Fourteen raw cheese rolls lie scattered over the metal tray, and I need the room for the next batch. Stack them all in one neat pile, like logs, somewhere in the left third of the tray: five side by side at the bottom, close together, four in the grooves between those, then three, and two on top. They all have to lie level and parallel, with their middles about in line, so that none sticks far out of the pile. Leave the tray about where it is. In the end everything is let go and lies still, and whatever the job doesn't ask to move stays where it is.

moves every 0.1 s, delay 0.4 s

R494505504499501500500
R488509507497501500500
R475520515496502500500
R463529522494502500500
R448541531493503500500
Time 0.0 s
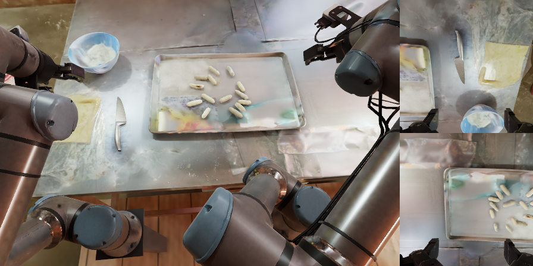C562 R586633374494588548400498492087 L403635358494589545400497492088

R435550538492504500500
R425558543491504500500
R418563547490505500500
R414567548489505499500
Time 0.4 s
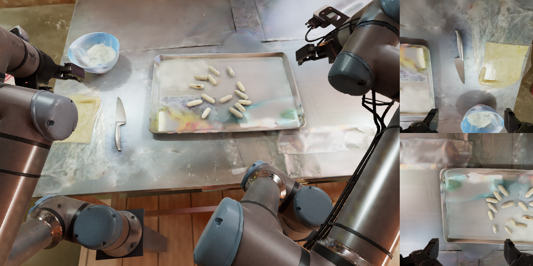C562 R580638378495589544400497494087 L403635358494589545400497492088

R412569549488505499500
R411570549488505499500
R411571549488505499500
R411572549488506499500
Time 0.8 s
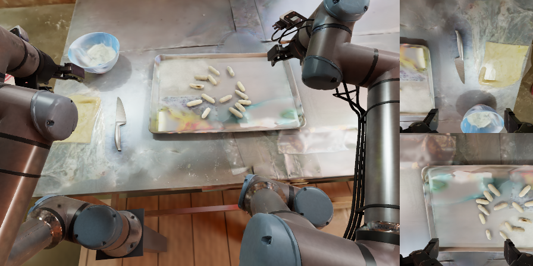C562 R560654390496593536400497498087 L403635358494589545400497492088

R412573549488506500500
R413574549488506500500
R414576548488506500500
R416578547488505499500
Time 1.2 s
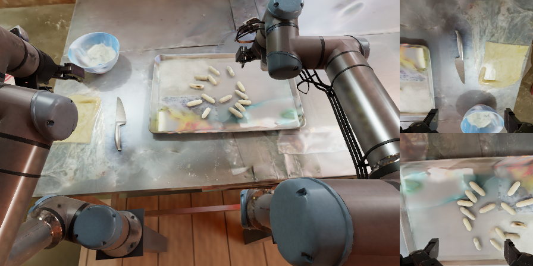C562 R542668401498596527400497502087 L403635358494589545400497492088

R417579547488505499500
R421581545488505499500
R424582542489505500500
R436578535490505500500
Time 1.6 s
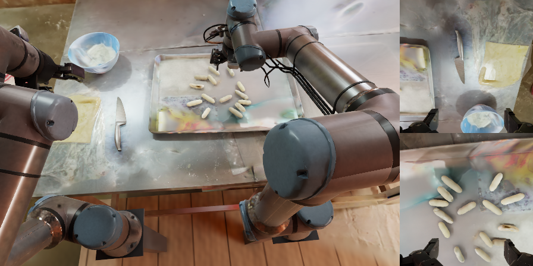C562 R522686413499598518400497507087 L403635358494589545400497492088

R446573529491504500500
R462560520492504500500
R475548513493503500500
R485533507495502500500
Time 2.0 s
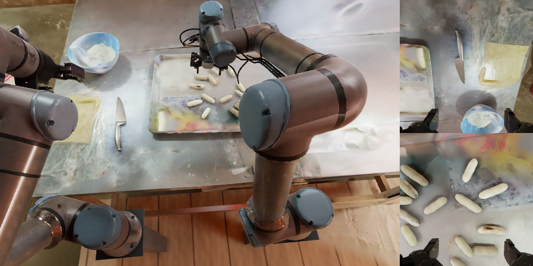C562 R503704424500600508401499512087 L403635358494589545400497492088

R492520504496501500500
R496511502
R498506501
R499503500
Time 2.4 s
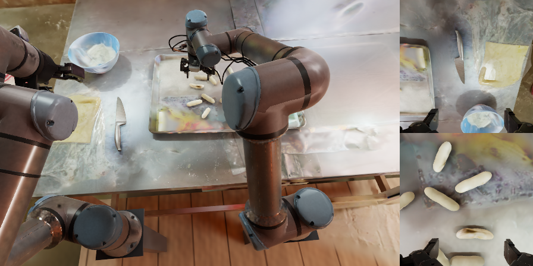C562 R495718429500600502401499515087 L403635358494589545400497492088

R499502500
hold
hold
hold
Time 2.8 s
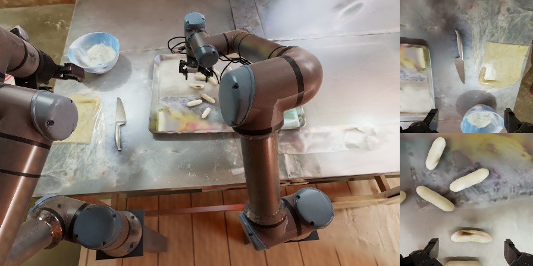C562 R494721429500600500401500515087 L403635358494589545400497492088

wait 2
R500503502
R500506504
R500515504
R500524504
R501528503
R501531501
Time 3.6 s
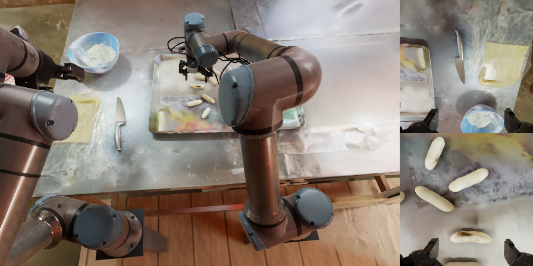C562 R494722430500600499401500515087 L403635358494589545400497492088

R501527500
R501522500
R502515500
R501510500
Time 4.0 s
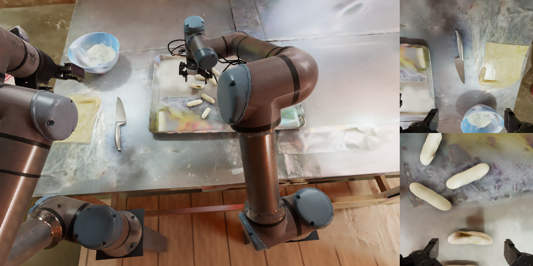C562 R493727430500600500401500515087 L403635358494589545400497492088

R501506500
R501503500
R501502500
hold
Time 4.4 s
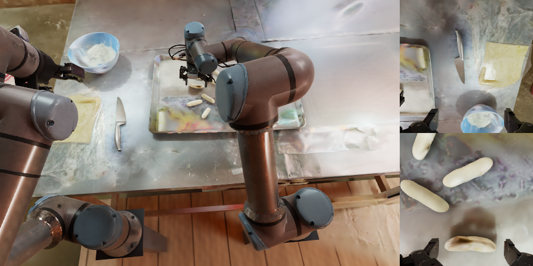C562 R493731430500600500401500515087 L403635358494589545400497492088

hold
hold
hold
hold
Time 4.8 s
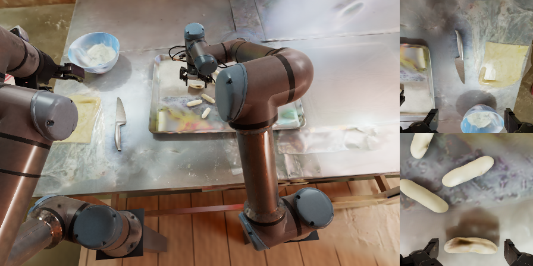C562 R494732430500600500401500515087 L403635358494589545400497492088

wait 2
R500499500500500500460
R500499500500500500460
R500499500500500500460
hold
R500499500500500500460
R500499500500500500460
R500493500500500500460
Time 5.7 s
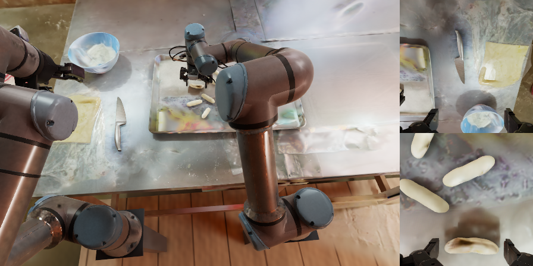C562 R494732430500600500401500515072 L403635358494589545400497492088

R500488500
R497474498
R493460497501499500490
R474462485501495500490
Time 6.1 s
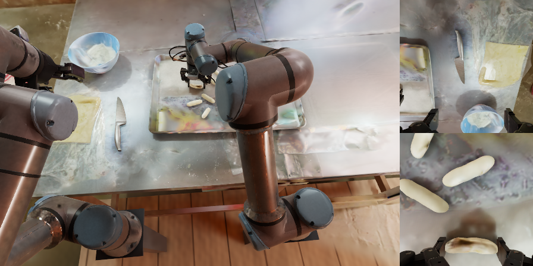C562 R494732430500600499401500515070 L403635358494589545400497492088

R455468474501492500490
R445483468501489500490
R441495465501487500490
R451504471501487500490
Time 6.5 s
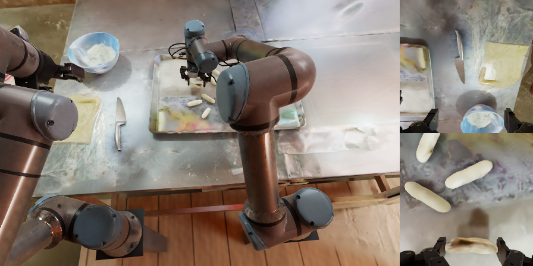C562 R492725429500600499401500514070 L403635358494589545400497492088

R462509478500487500490
R476510486500491500490
R485508492500494500490
R492505496500496501490
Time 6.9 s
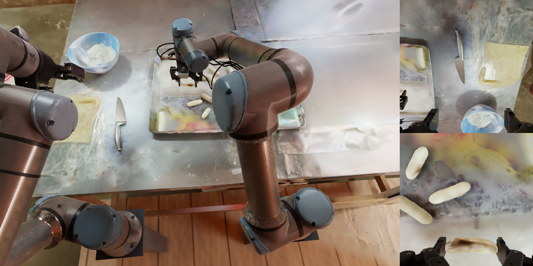C562 R480722422500600500400500505070 L403635358494589545400497492088

R495503498
R497502499
R498502499
R498502499
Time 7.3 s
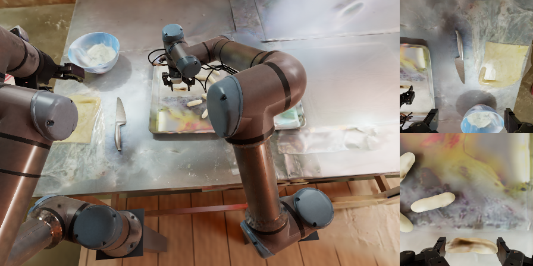C562 R475724419500600500400500498070 L403635358494589545400497492088

hold
hold
hold
hold
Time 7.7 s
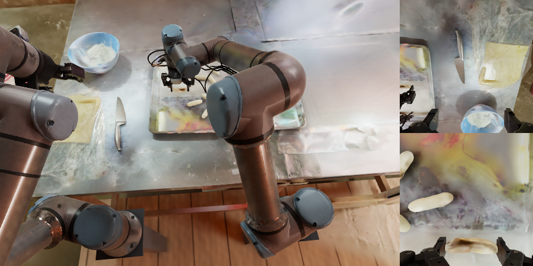C562 R474724419499600500400499497070 L403635358494589545400497492088

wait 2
R501500497
R501501493
R501506488
R501509485500501500490
R501512486
R501515489
